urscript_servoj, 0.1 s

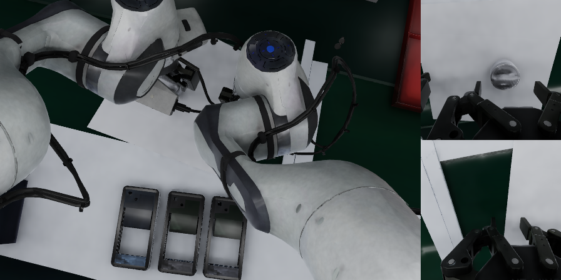R joints 20 38 4 -103 -4 140 34, 595 -40 30, -1 -1 -100, 15 99 -2, 46. L joints -13 29 -1 -108 2 138 -7, 618 152 82, 1 1 -100, 17 99 1, 88. Camera 346 -15 898, 20 5 -98, 24 -97 0
servoj([0.3548, 0.6593, 0.0677, -1.7959, -0.0744, 2.4454, 0.5984]) # right
rq_move(123) # right
servoj([-0.2290, 0.5124, -0.0199, -1.8889, 0.0334, 2.4135, -0.1163]) # left
rq_move(1) # left

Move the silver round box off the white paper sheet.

servoj([0.3600, 0.6967, 0.0663, -1.7832, -0.0624, 2.4857, 0.6275]) # right
rq_move(125) # right
servoj([-0.2187, 0.5809, -0.0212, -1.8367, 0.0338, 2.4192, -0.0910]) # left
rq_move(0) # left
